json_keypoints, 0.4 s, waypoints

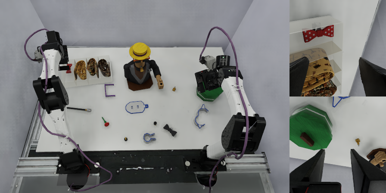R 351 -319 155, 51 15 -84, -34 94 -4, 54. L 567 442 110, 44 34 -83, 85 13 51, 85. Camera -170 17 962, 50 -3 -87, -2 -100 3
{"right": {"points": [289.4, -336.7, 256.8, 363.4, -353.3, 156.8, 338.7, -284.0, 154.1]}, "left": {"points": [514.3, 401.5, 209.8, 612.1, 449.5, 137.0, 522.7, 435.3, 83.5]}}

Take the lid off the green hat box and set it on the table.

{"right": {"points": [379.3, -428.1, 246.6, 428.9, -424.2, 133.8, 393.2, -380.8, 133.6]}, "left": {"points": [514.5, 401.5, 209.9, 612.7, 449.5, 137.2, 522.1, 435.3, 83.3]}}
